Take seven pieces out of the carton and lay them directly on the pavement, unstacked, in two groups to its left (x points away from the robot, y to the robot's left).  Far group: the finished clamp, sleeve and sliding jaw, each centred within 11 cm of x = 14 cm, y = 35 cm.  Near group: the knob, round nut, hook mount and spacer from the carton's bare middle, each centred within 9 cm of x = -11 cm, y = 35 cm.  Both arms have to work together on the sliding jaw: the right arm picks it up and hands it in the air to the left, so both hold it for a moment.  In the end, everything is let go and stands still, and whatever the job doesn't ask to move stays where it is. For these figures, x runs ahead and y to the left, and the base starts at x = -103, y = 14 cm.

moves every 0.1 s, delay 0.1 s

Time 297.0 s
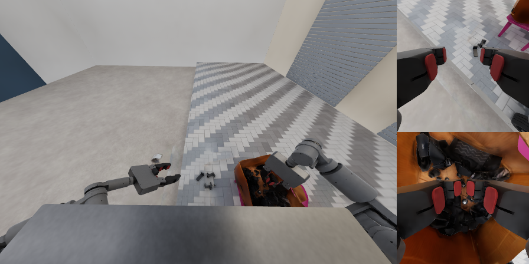C544 R627703323507600504549500413023e650615261 L457704345557566549566500425106e349623238 E500543

R494495505499518504540
R494496506499518503540
R496497505499518503540
R496497504499517503523
R497497503499514503508
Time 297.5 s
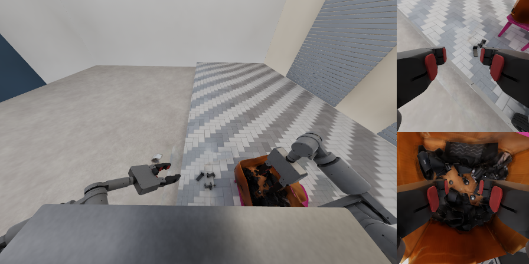C544 R625701325503600501522501403101e647615265 L457704345557566549566500425106e349623238 E500543

R498498503499510502500
R499499502500505501500
R498499501
Re496503501
hold
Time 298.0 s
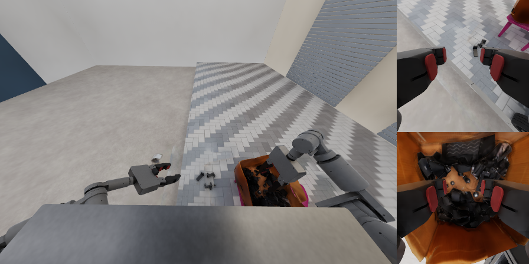C544 R624699327500600500507500400106e646615267 L457704345557566549566500425106e349623238 E500543

hold
hold
hold
R501501500500495499460
R502501500501490498460
R503501499503479496460
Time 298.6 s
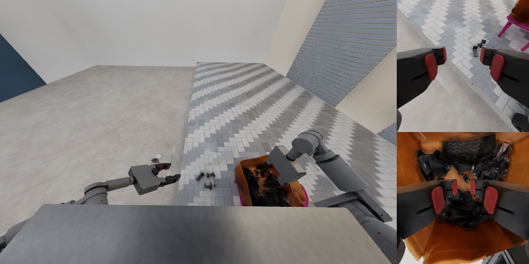C544 R624700326500600500512500401059e646615266 L457704345557566549566500425106e349623238 E500543

R505502499504470495460
R507505498505461493500
R507506498506456492481
R507508497506457492500
R508510497506459492500
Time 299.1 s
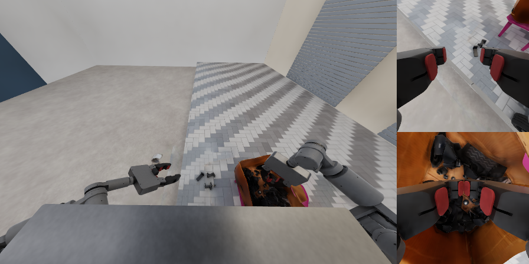C544 R626701326507599512570504429007e652614258 L457704345557566549566500425106e349623238 E500543

R506509498504468494505e514498472
R505507498503478496505e508500479
R502509500502489498505
R501513499500497499505
R500513500
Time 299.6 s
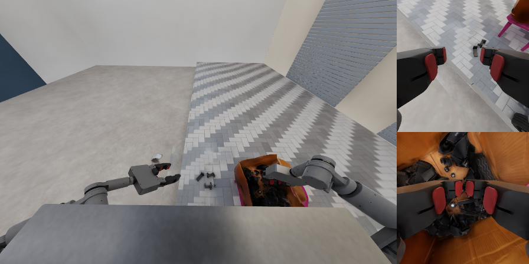C544 R629706325508597522593500464010e659613246 L457704345557566549566500425106e349623238 E500543

R500512500
R500509500
R500508500
R500506500500500500505
R500505500500500500505
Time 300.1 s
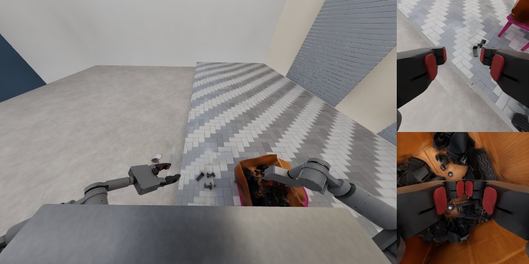C544 R629711325509597522593500464006e658614245 L457704345557566549566500425106e349623238 E500543

R500504500e496506496
R499504500e495507496
R499505500
R500504500
R500505500
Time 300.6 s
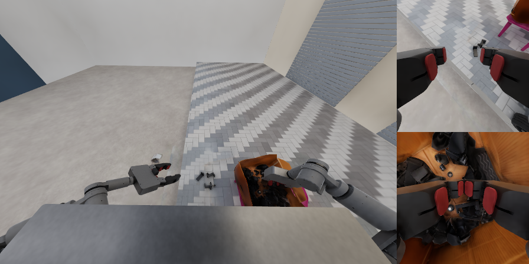C544 R629711326509597522593500464005e656616244 L457704345557566549566500425106e349623238 E500543

R499505499
R496501501500507501500
R494501499500514500500
R500500500500500500500
R500500500500500500505
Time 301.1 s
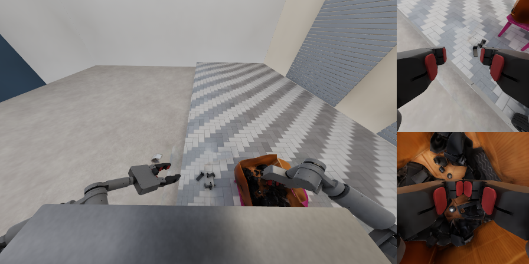C544 R628711326510597522591500459005e654617245 L457704345557566549566500425106e349623238 E500543

R505500496
R503500498
R503501498
R497502501500503500500
R495504502500507500505
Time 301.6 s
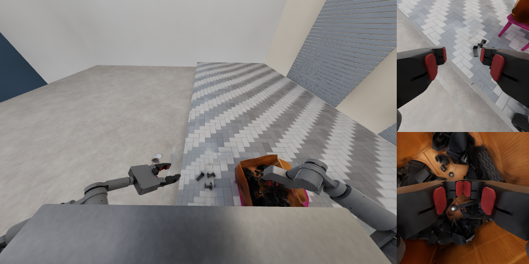C544 R628712325510597522590500457006e654617245 L457704345557566549566500425106e349623238 E500543

R495502503500515500500
R495501503500521500500
R496500503500526500500
R496500503500527500500
R495500504500528501500
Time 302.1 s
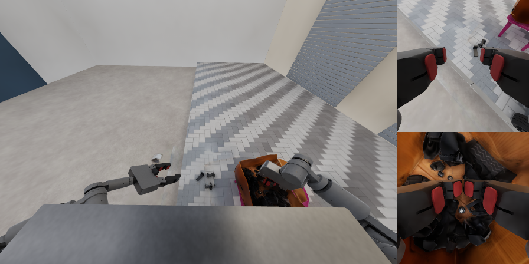C544 R627712327517597517572500430006e645623252 L457704345557566549566500425106e349623238 E500543

R496500504500529500500
R497498502500517500505e478508511
R498495503501505500500e490504503
R500492500
R500488500
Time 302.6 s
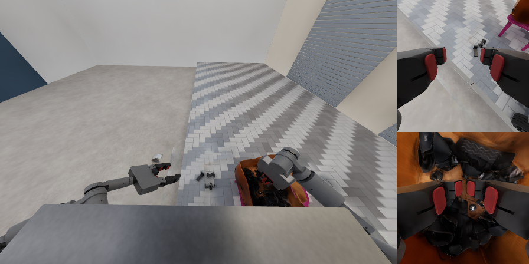C544 R625711327521597511547500412008e635626260 L457704345557566549566500425106e349623238 E500543

R500484500
R500482500
R499486499499507504540
R499492498498514508540
R499494497497516509540
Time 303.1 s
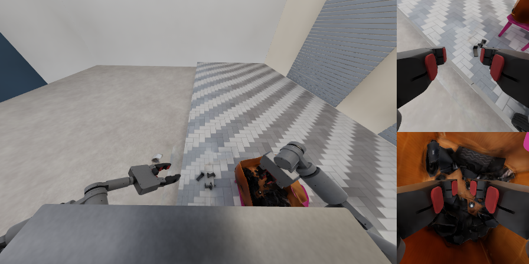C544 R626704327518598509541501409042e635625263 L457704345557566549566500425106e349623238 E500543

R498495497497516509540
R498496498497516509540
R498496499497516509524
R499497499498513508509
R499497499499510506500
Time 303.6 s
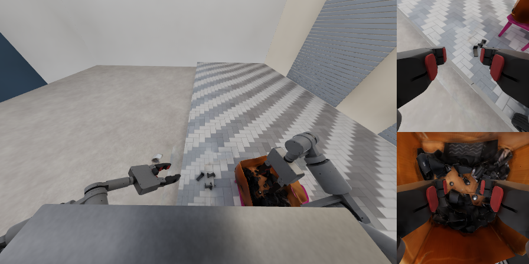C544 R625702326503600501513500401106e635623266 L457704345557566549566500425106e349623238 E500543

R499498499499505503500
hold
hold
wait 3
R501500500501495499460
R502501500502490498460
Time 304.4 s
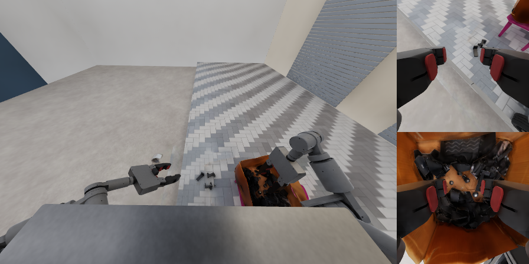C544 R624701326500600500508500400077e636622266 L457704345557566549566500425106e349623238 E500543

R503501500503479496460
R504502499504469494460
R505503499505461493500
R506505499506457492480
R507506498506457492500
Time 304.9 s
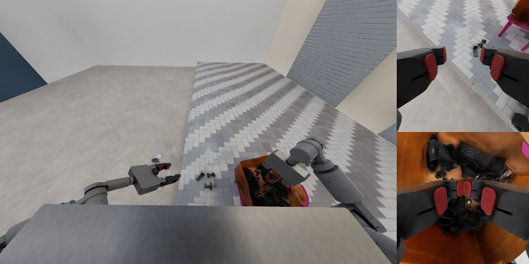C544 R626702326507599509557504418010e642622259 L457704345557566549566500425106e349623238 E500543

R506507498506458492500
R505506499505468494505e518497470
R504505498503478495500e511498477
R503509499502489498505
R501513500501497500505
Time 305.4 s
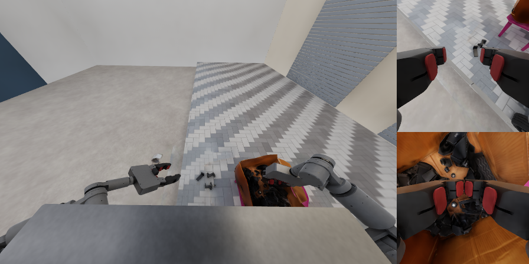C544 R628704325508597521592500461003e651620245 L457704345557566549566500425106e349623238 E500543

R501513500
R500511500
R500510500e494506497
R500508500500500500505e494506498
R500506500500500500505
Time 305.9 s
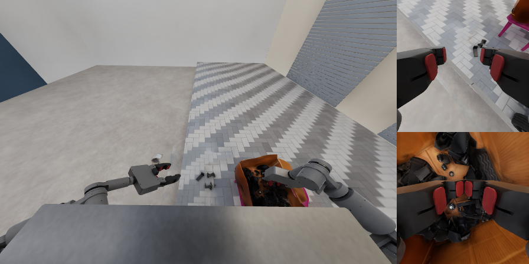C544 R629710325508597522593501464006e651621241 L457704345557566549566500425106e349623238 E500543

R500505500
R499505501
R500504500
R500503500
R499503500
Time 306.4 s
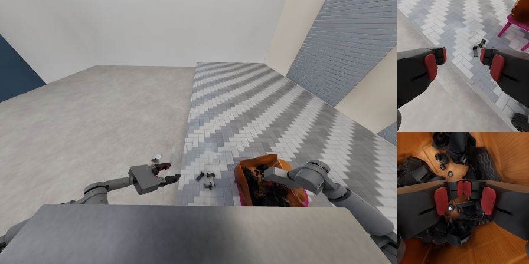C544 R629712325508597523593501464005e650622241 L457704345557566549566500425106e349623239 E500543

R497503500500505500500
R495502502500511500500
R495501502500516500500 B500500506
R495501502500519500500 B500500508
R496502501499520500500 B500500509
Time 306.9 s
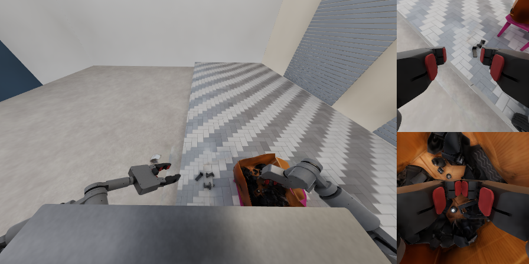C544 R628712327511597523588501453007e646625244 L457704345557566549566500425106e349623238 E500543

R496501502500521500500 B500500506
R497500503500522500500e472511515
R496501503500522500505
R496501503500524501500 B500500506
R497501503500524500500 B500500507
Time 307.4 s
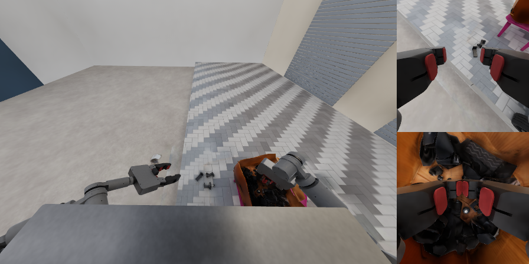C544 R626713328519597515561500420007e632630253 L457704345557566549566500425106e349623238 E500543

R498498502500513500505
R499496501500503500500
R499492500
R500487500
R500483500500500500505
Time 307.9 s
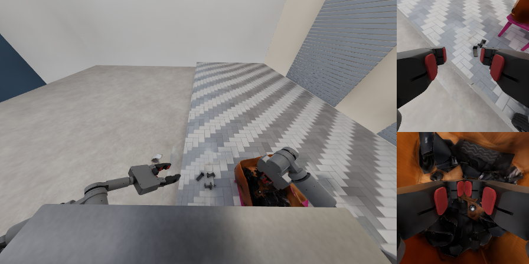C544 R625711328522597511547500412004e627630258 L457704345557566549566500425106e349623238 E500543

R500482500500500500505
R499486499499507504540
R499491497498514508540
R499493497498516509540
R499493497497516509540
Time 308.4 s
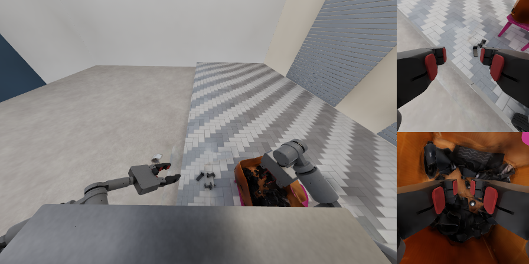C544 R625704327517598508538501407049e627629262 L457704345557566549566500425106e349623238 E500543

R499494498497516509540
R498495499498516509523
R499497499498513508509
R499498499498509506500
R499498499499504503500
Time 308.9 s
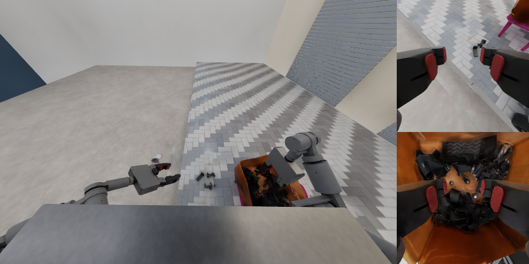C544 R624701326501600501510500400106e627627267 L457704345557566549566500425106e349623238 E500543

hold
hold
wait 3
R501501499500500500460
R501502498500499500460
R501503498500499500490
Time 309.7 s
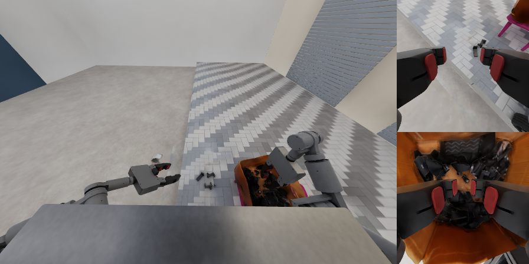C544 R624701326500600500507500400060e627626268 L457704345557566549566500425106e349623238 E500543

R500504498500499500473
R500506498500499500506
R500507497500499500510
R501508497
R501509498500499500511
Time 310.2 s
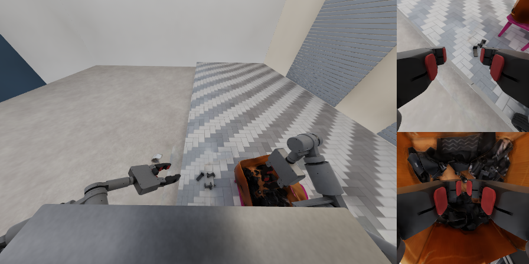C544 R624704324499600500509500400038e627627265 L457704345557566549566500425106e349623238 E500543

R500512499
R500514500
R500514500500500500521
R500513500
R500512500500499500515
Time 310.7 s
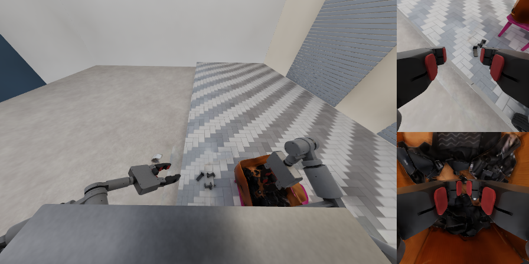C544 R624710324499600500510500400037e628629262 L457704345557566549566500425106e349623238 E500543

R500511500
R500509499
R500506500500500499518
R500504500
R501503500500500500507
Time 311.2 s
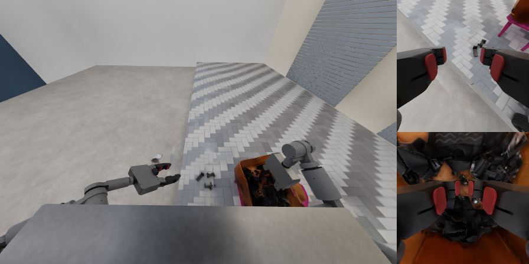C544 R624714324500600500510500401039e628630261 L457704345557566549566500425106e349623238 E500543

hold
hold
R500500500500500500510
hold
hold
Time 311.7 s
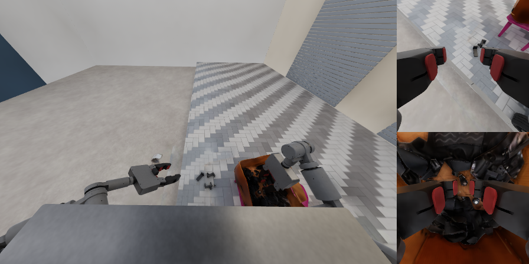C544 R624715324500600500510500401038e627630260 L457704345557566549566500425106e349623238 E500543

R500500499500500500510
hold
hold
R500500500500500500513
R500501500500500500495
